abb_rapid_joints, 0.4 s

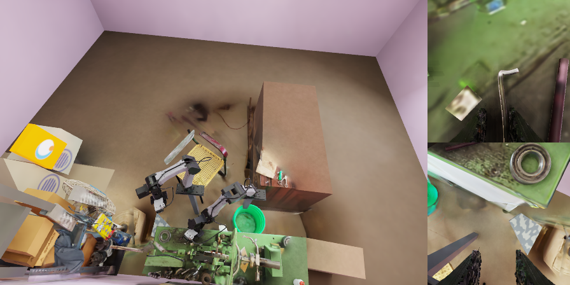R joints -58 73 66 -79 -27 -83, 177 -363 179, 41 20 -89, 43 -90 0, 29. L joints -55 124 71 7 -15 -13, 335 -181 13, 59 -42 -70, -59 -81 -1, 20. Camera 468 -17 1470, -52 -4 -85, -7 100 0
T_ROB_R: MoveAbsJ [-57.6,72.9,65.6,-79.2,-27.1,-83.0], vmax, fine, tool0;
T_ROB_R: g_MoveTo 28.5;
T_ROB_L: MoveAbsJ [-55.2,123.5,70.9,7.2,-15.0,-13.2], vmax, fine, tool0;
T_ROB_L: g_MoveTo 19.6;

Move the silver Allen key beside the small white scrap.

T_ROB_R: g_MoveTo 29.0;
T_ROB_L: MoveAbsJ [-55.3,123.8,70.8,6.8,-15.1,-13.4], vmax, fine, tool0;
T_ROB_L: g_MoveTo 12.1;
